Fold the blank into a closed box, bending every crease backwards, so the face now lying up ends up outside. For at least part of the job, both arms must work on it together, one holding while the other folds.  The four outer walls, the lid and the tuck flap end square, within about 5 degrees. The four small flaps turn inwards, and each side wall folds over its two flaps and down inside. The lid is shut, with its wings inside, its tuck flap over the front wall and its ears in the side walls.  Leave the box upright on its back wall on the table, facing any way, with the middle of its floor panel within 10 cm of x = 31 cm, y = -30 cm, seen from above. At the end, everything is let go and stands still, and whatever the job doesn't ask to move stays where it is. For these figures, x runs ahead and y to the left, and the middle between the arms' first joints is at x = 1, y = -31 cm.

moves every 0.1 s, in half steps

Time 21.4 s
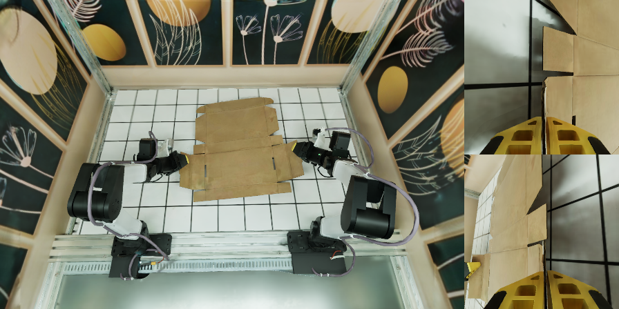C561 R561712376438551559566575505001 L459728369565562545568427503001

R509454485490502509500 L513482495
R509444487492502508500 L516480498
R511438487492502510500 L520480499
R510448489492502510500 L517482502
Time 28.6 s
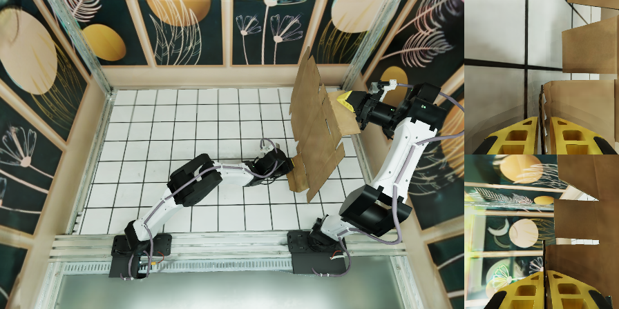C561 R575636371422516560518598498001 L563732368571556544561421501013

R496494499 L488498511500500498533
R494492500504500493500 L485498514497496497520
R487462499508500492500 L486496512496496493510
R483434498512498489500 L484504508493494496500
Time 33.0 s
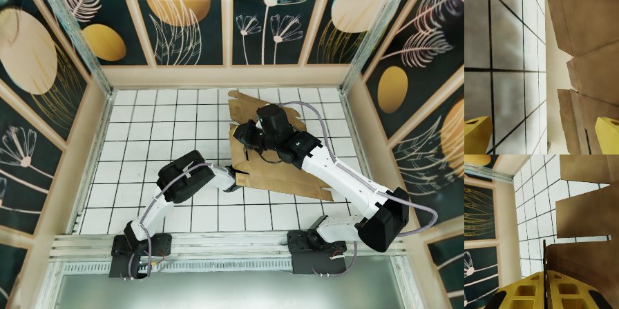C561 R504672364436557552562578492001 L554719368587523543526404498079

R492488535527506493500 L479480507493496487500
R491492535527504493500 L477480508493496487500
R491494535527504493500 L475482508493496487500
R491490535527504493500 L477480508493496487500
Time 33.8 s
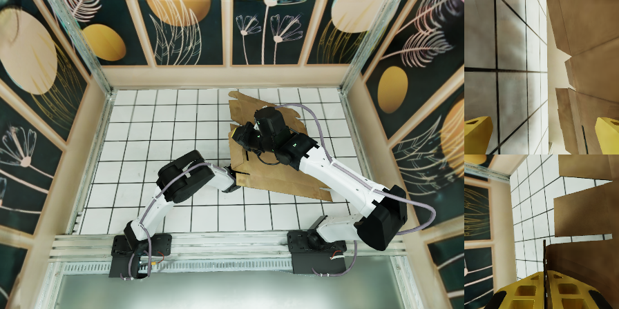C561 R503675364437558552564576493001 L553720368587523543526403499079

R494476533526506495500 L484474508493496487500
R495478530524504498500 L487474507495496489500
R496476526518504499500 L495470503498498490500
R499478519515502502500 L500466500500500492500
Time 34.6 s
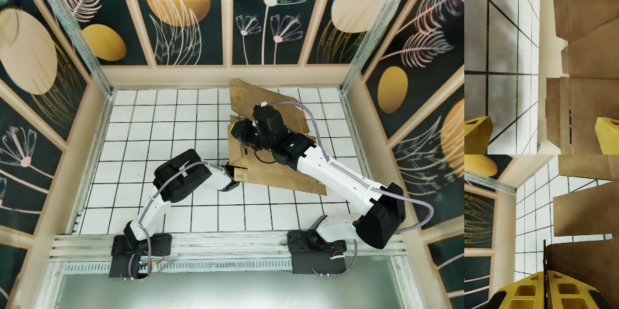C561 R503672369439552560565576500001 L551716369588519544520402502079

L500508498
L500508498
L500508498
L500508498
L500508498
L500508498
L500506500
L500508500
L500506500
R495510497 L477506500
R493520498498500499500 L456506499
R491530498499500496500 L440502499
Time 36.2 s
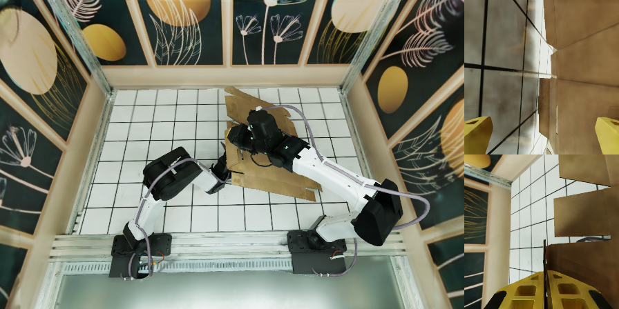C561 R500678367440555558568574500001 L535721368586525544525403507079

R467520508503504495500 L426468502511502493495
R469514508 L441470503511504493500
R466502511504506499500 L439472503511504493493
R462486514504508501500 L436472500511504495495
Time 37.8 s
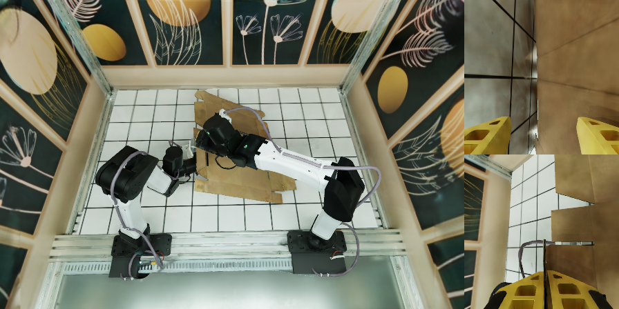C561 R475681367443558558573568504001 L489716369585524547525403503048

R508502508498508486500 L431488489502508514500
R510508506498508484500 L422502487496508517500
R509514504497506482500 L426520478489510521500
R509516504497506480500 L429530473485510522500
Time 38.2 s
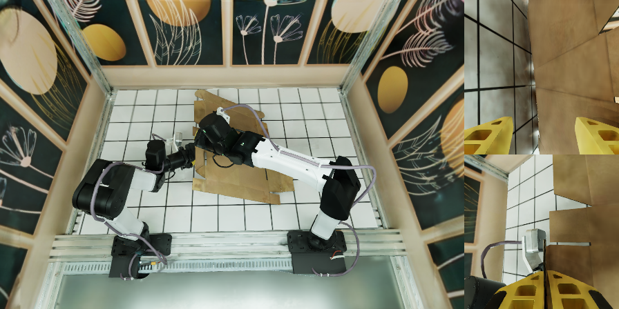C561 R474680367447560559576565503001 L475710370583525550531405497047

R512516505498504484500 L455532470484510517500
R513514503498504484500 L464532472483510515495
R513512503498504484500 L469526477483510513495
R509510504498504484500 L465518484486508510495
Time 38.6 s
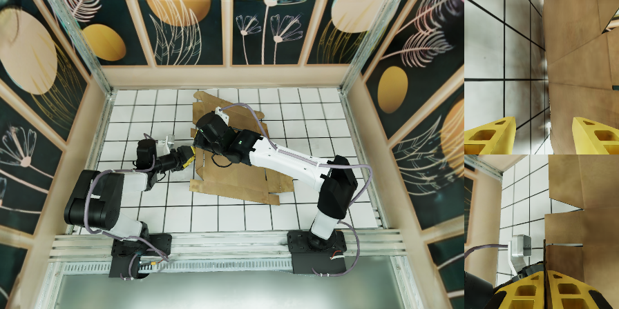C561 R475681368450563559579561502001 L468712368581533548537407500042

R509512504498504486500 L471508491490508509500
R511514503499502488500 L479504491491508506500
R511514503499502488500 L483502492493508506500
R511512503499504488500 L484500494493506504500
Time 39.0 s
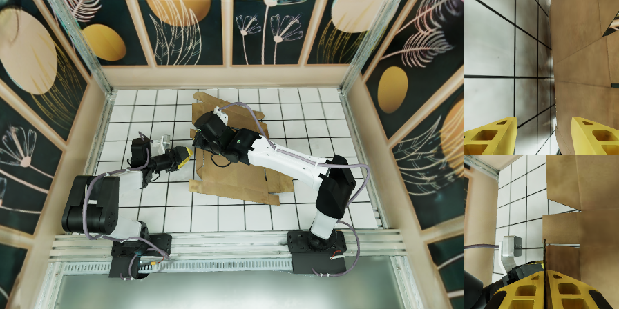C561 R475681368452565559581558502001 L464712367581537546541409501040

R509510504499504490500 L484500496495506503500
R507508502500502492500 L484498496495506503500
R504504501500502494500 L489498497494506501500
L493496498494504501500
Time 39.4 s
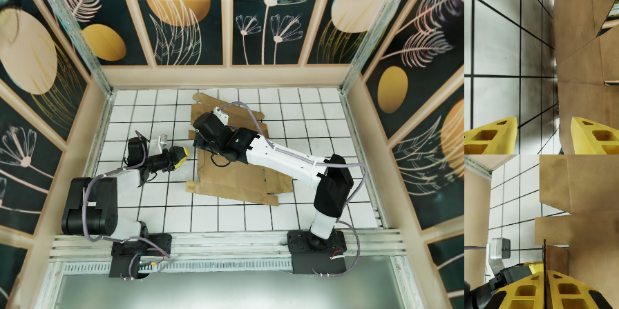C561 R476682368456567560584555501001 L461713367580538546543410501040

L499498496494504500500
L500496498496504499500
L500496500496504499500
L500496500496504499500
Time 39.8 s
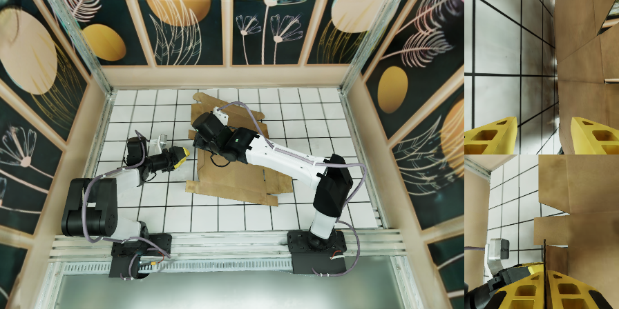C561 R476682368456567560584554501001 L461712367580539545543410501040

hold
hold
L501504498
hold
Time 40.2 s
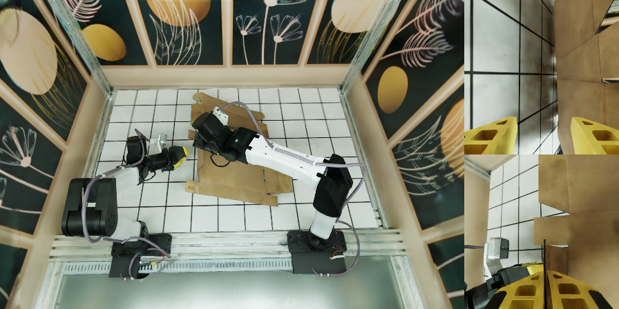C561 R476682368456567560584554501001 L461712366581539544543410502040

hold
hold
R500506500500500494500 L471496501500500515500
R500512500499500488500 L444490500499500529500
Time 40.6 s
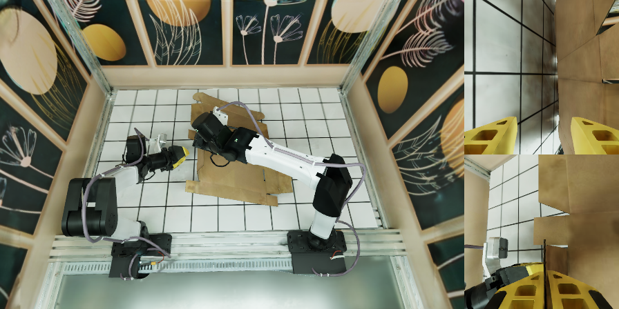C561 R476683368457567560584554501001 L459711367580541544545411502040

R502518500499498482500 L421484498498500542500
R504524499500498477500 L416488486496502550500
R510526498500498475500 L415504474490502556500
R510526499501500473500 L415516466486500559500
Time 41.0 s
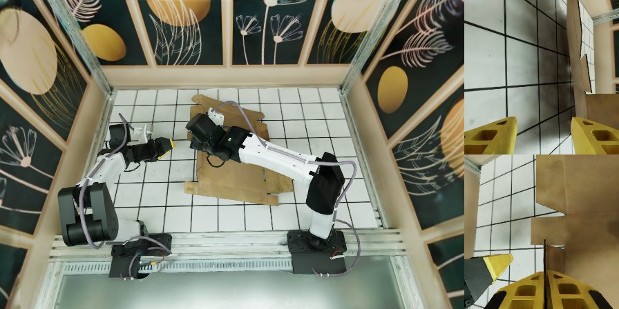C561 R475685368462571560589546501001 L446704370569555547562422499040

R508550500501500471500 L435512457484500560500
R502574500501500471500 L457502453486500559500
R506566499500500475500 L476504461489500544500
R504574501500502475500 L480500464491500544500
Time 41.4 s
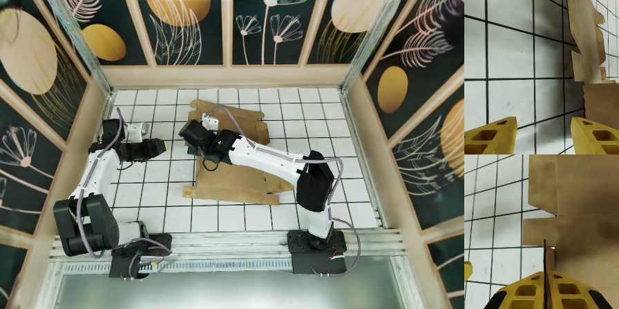C561 R473693368470575559593536502001 L440702367555570545578438500040

R504578501502502475500 L479498466490498548500
R506564500501502479500 L483496473492498539500
R504572501500502477500 L479488476494496541495
R503568503501502479500 L475492475494494543495
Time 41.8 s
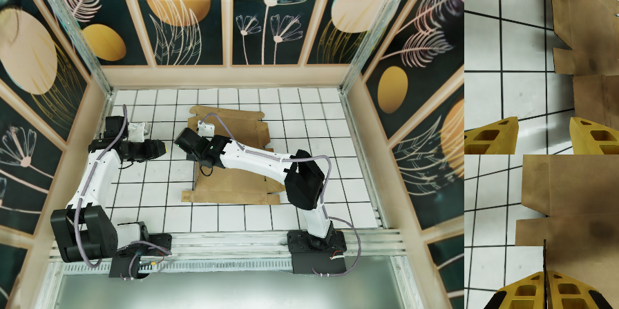C561 R472703367477577559596526502001 L439700364544579543587452500037

R503562503501502481500 L478494477494494541500
R503556503501502481500 L479496483495494530500
R501542504504502483500 L479502489495492522500
R501532506504502484500 L481506490496494516500
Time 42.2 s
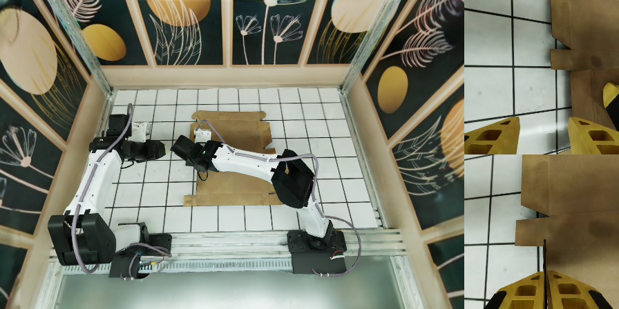C561 R471712367484579559598518502001 L438698362535584542592461501036

R503530503502502485500 L486506493497494511500
R509528502500500485500 L488504495499496511500
R511520501501500487500 L489502497501496510500
R513520501501500487500 L491500498500496508500
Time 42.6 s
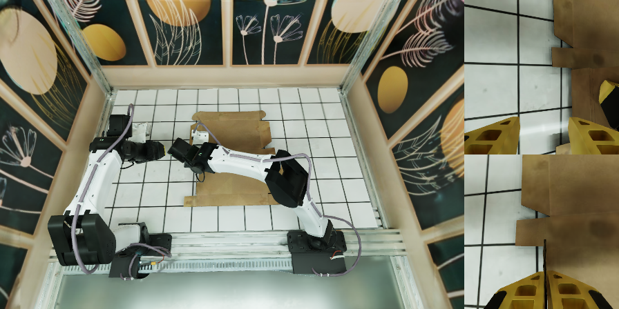C561 R470715368487579560599515502001 L437699361532585542593464502036

R510522499501500487500 L493500498
R510526499500500485500
R510528499500500484500
R512524499500500485500
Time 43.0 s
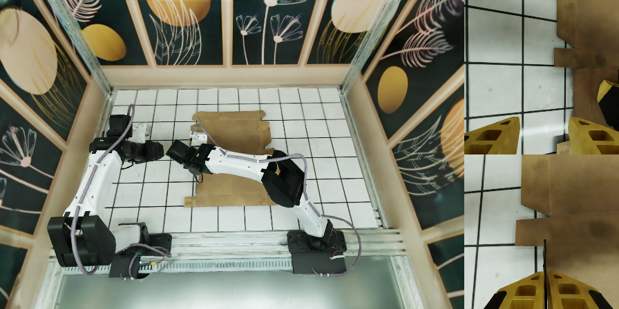C561 R469717368489579561599512502001 L436699361529586542594467503036

R514518498499500488500
R514514498499500490500
R514514498499500490500
R514512498499500490500
R516514498498500490500
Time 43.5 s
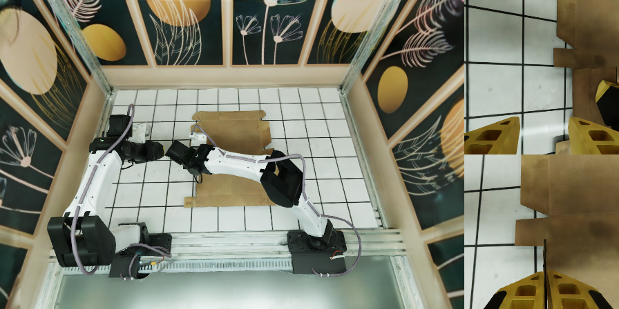C561 R469717368490579561599511502001 L436699361529586542594466503036

R516512498498500490500
R514512498498500492500
R512512499498500492500
R508512498
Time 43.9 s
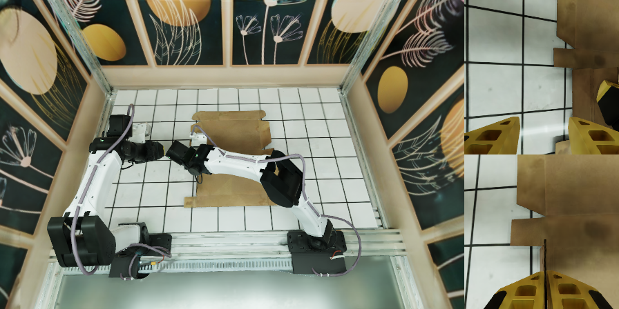C561 R471718368492579561600508502001 L436699361529586542594466503036

R506510499
R504508499
R500504500
R500502500
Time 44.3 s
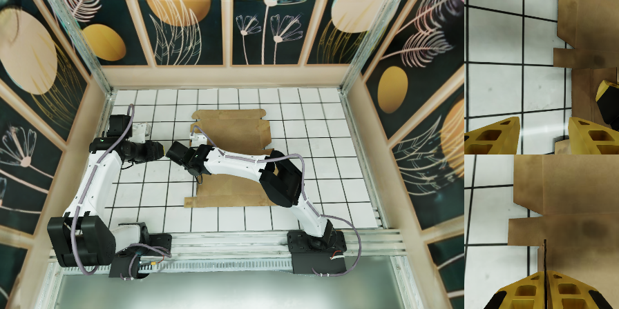C561 R471719368493579561600507502001 L436699361529586542594466503036

hold
hold
R500502500499500502530
R500502498499500502530
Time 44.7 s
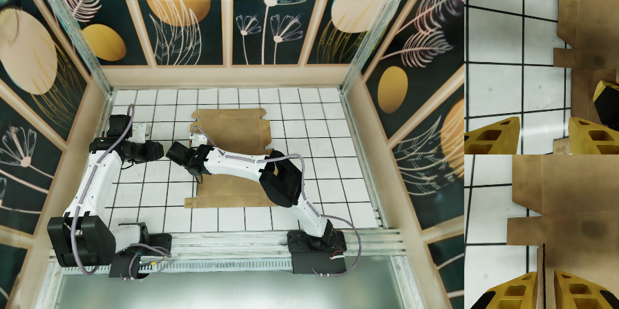C561 R471719368493579561600507502021 L436699361529586542594466503036

R500502498498500500517
hold
hold
hold
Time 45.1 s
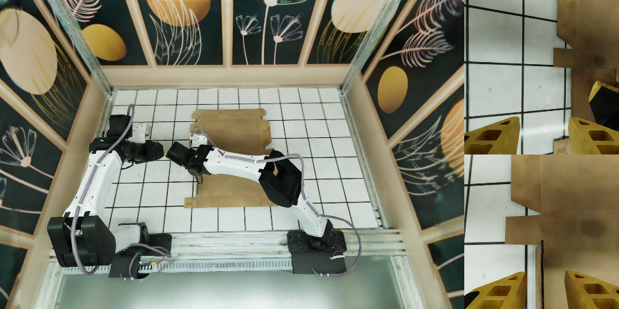C561 R471719368494580560600506502030 L436699361529586542594466503036

R498476490
R498454484
R498432478
R495414472503500505500
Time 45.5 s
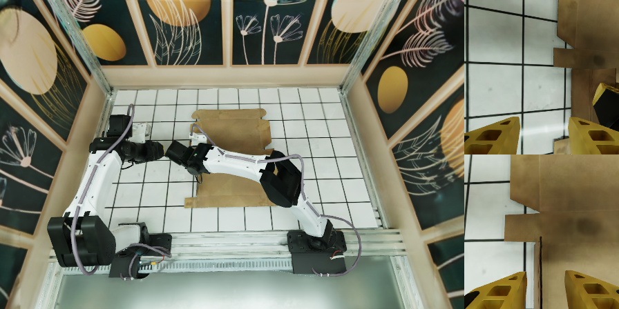C561 R472717366495581559600504503030 L436699361529586542594466503036

R496406468503502505500
R500398467504502507500
R534408479503504512500
R569428488502504514500
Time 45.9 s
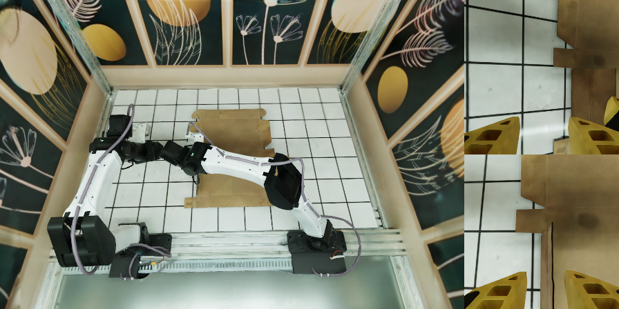C561 R472710362495581558600503505030 L436699361529586542594466503036

R592442495498504515500
R590448504499502521500
R580454515500502525500
R573462510500498525500
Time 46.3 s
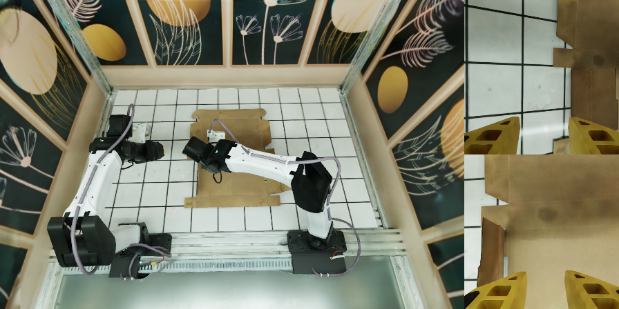C561 R490707361495584554600505501030 L436699361530586542594466503036

R568462509500496525500
R566462508500494525500
R566462508500494525500
R568462507502492524500
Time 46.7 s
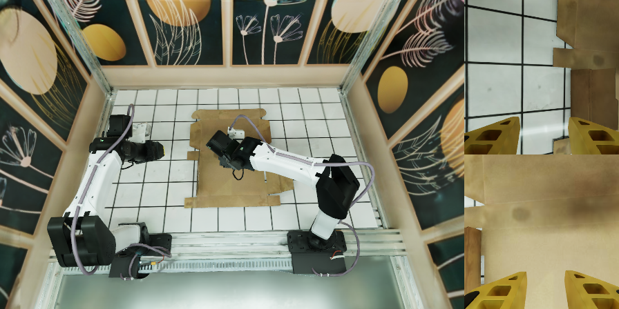C561 R504706361491586551599511499030 L436699361530586542594466503036

R568464507502492524500
R567468505502492522500
R566468506502492522500
R567470503502490522500
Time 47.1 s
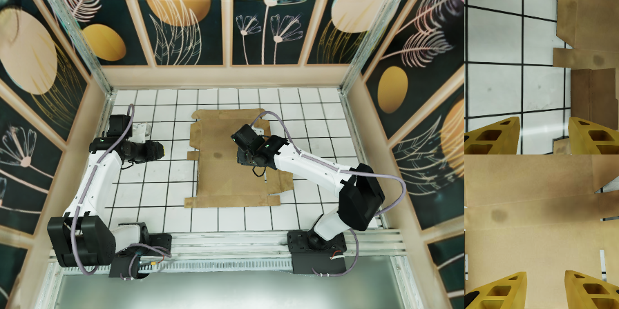C561 R518705362486587547598517498030 L436699361530586542594466503036

R567472503502490522500
R567472503504488522500
R566474502504488522505
R565476502503486520500
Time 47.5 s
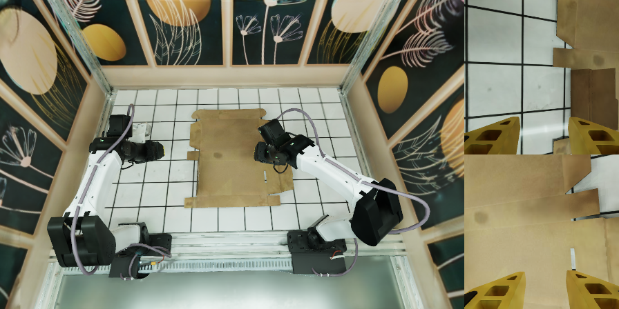C561 R533704363481587544597524496033 L436699361530586542594466503036

R564476500503486520500
R565478498503486518500
R562484490502484516500
R540486486501484512500
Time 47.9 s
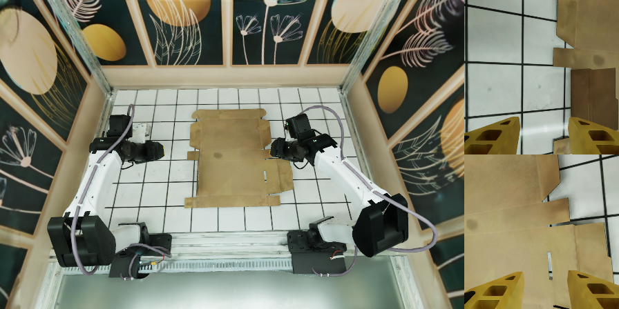C561 R546703365475587543595530494034 L436699361530586542594466503036

R527488485501482512500
R523488486503484512500
R526486487503486512500
R524486488504490509500
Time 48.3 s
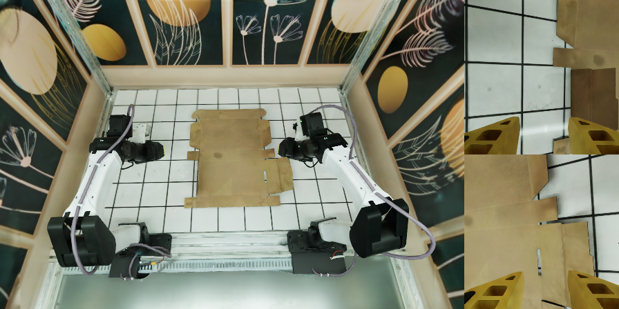C561 R552703365471587540594533496034 L436699361530586542594466503036

R515486488504488509500
R509484487506490509500
R508482490506490509500
R508482492506492507500
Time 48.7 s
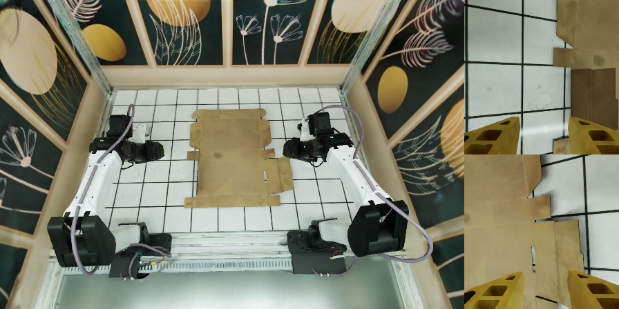C561 R556703365469587538594534497034 L436699361530586542594466503036

R508482492508492506500
R507482494508492506500
R501480496508492508500
R497480495508494508500
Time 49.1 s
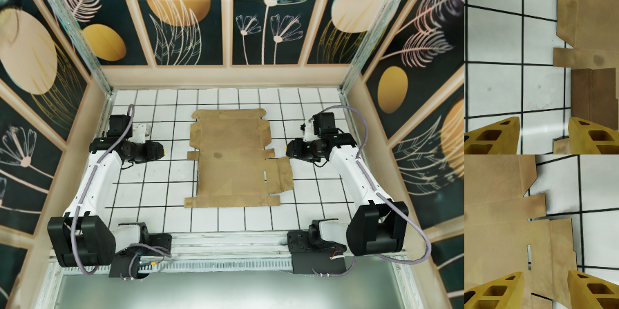C561 R558703364468587538594535498034 L436699361530586542594466503036

R493480496510494506500
R491480496510494506500
R491480498510494506500
R491480498510496506500
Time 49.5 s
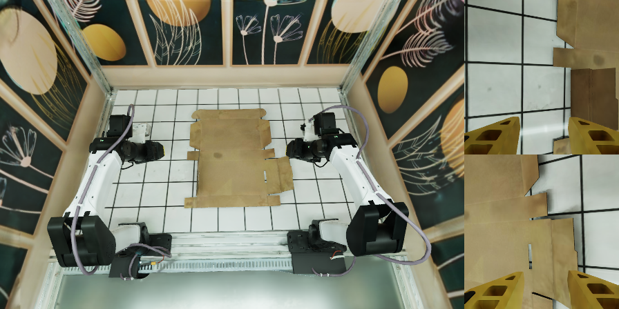C561 R558703364467587538593536499034 L436699361530586542594466503036

R493482498507496504500
R496488499505498503500
hold
hold
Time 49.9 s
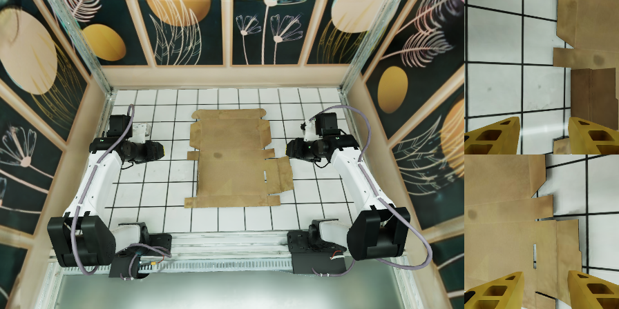C561 R557701364465585540593537501034 L436699361530586542594466503036

hold
hold
R488528503499498511495 L520500505498500507500
R476556504495498520495 L541500506497500513500
R473560507495498522495 L539500508496498517500
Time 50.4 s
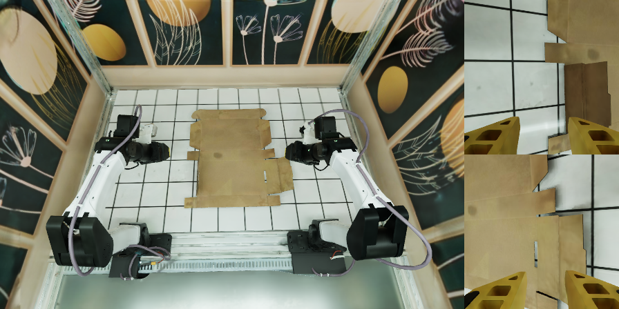C561 R555706362461584537591542501029 L443699360531587539594467499036

R465562517496498526495 L530500519497492521500
R459564527498498532495 L526498528498488525500
R463556526497500530495 L520494530500488525500
R463560524498500532495 L524492529501488527500
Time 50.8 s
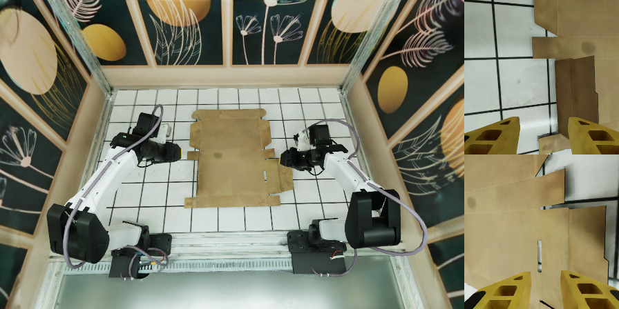C561 R551717362450581532585552502022 L451700360525590537597474498036

R459558527498500533495 L522492529499486529500
R463552524500500531495 L519494526499488527500
R472550522500502523495 L525498525497486530500
R483542523506502515495 L528500522496486534500
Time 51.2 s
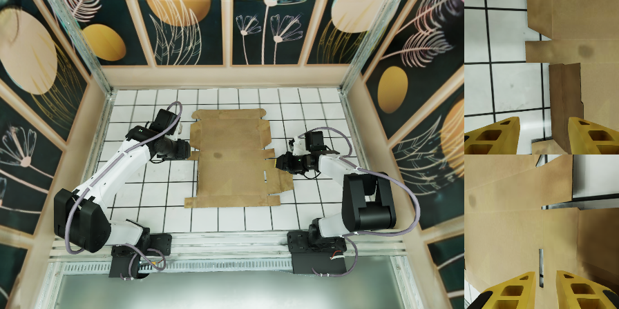C561 R547726363441575529579561501015 L459700362516592536599483498036

R489544521504502509495 L539500523497488536500
R494548516503502505495 L533500523499488535500
R495540514501504506495 L513500519500486531500
R497528511501504506495 L504498517499486529500
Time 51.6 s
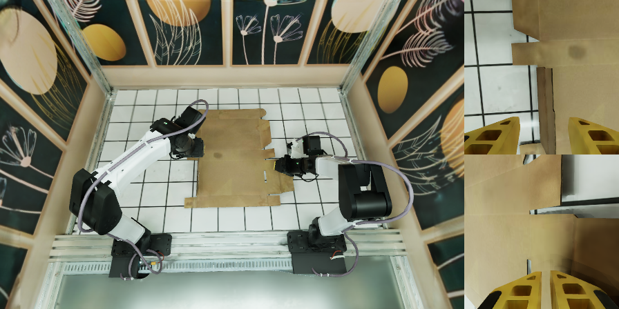C561 R546733364440574530578563502004 L468700364506594534600494498036

R496516509501504504495 L500498515499488527500
R496512509 L502498514499490527500
R497514505 L499500513500492525500
R496516501497504503500 L495500512500492523500
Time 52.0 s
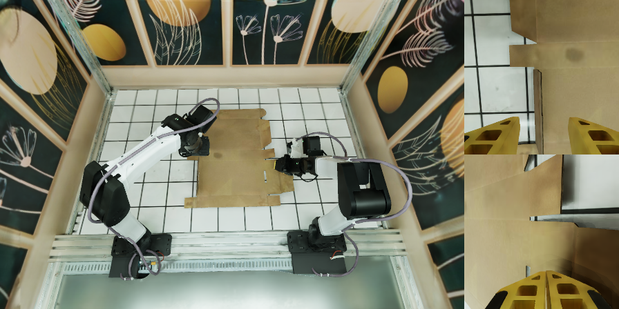C561 R546733365439573532578563504000 L472700365501594533600499499036

R498520499495504503500 L493500512500492523500
R498518499495504503500 L491500513501492520500
R498522499495504503500 L486502512503494518500
R498526499495502503500 L482502509502494516500
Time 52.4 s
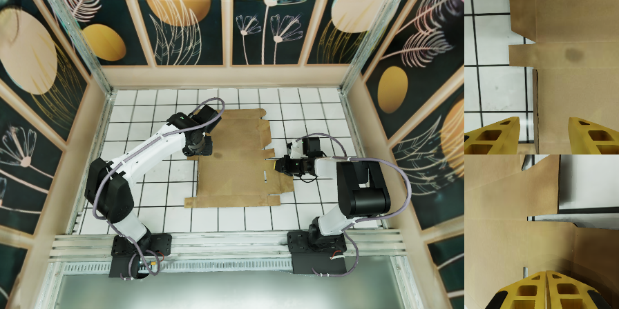C561 R546734365439573533578563504000 L473700366498595533600502500036

R498524499493502504500 L482500509502494516500
R498518499495504503500 L482500509502494516500
R498512500495504503500 L482500511502496516500
R498510500497504503500 L486500510501496512500
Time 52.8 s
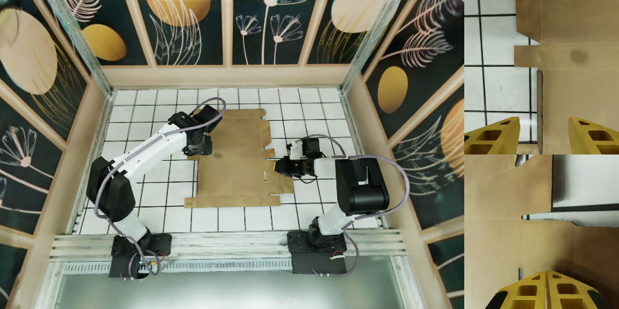C561 R546736365439573532577563504000 L472700366494594533600506502036

R498510500495504503500 L489500507502498508500
R498510500495504503500 L493500504
R498510499 L496500501
R498506499
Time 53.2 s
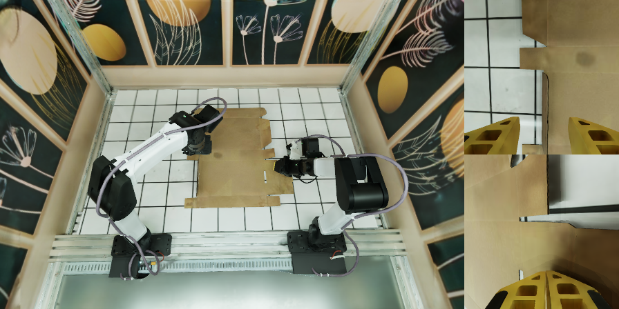C561 R546736365439572532577564502000 L471700367491594533600509503036

R498504499
R500502498
R499502496
R499502496
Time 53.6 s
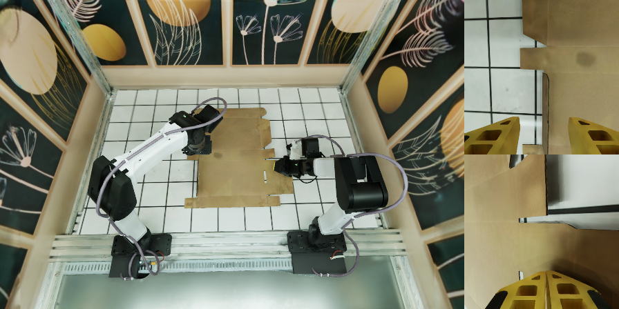C561 R546737365439572532576565501000 L471700367491594533600509503036

hold
hold
hold
hold
L498528500
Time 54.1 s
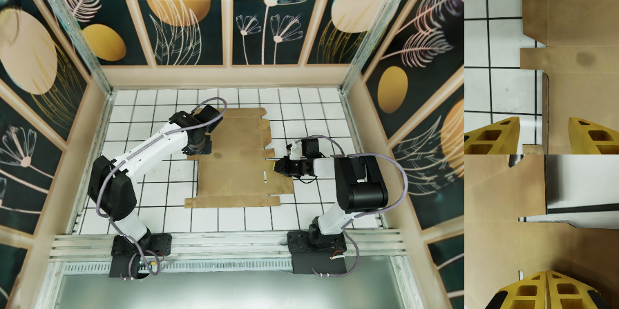C561 R546737365439572532576565501000 L471700367491594533600509503036

L496552501
L496554499
L501548506501500498495
L507540513505500495495
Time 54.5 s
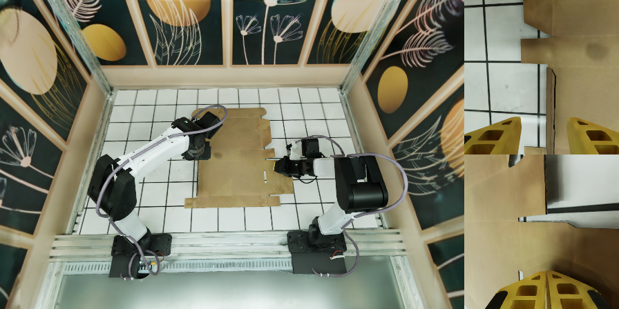C561 R546737365439572532576565501000 L470707365489594531599511502033

L505544513505502495495
L502544510
L505538511
L505526513
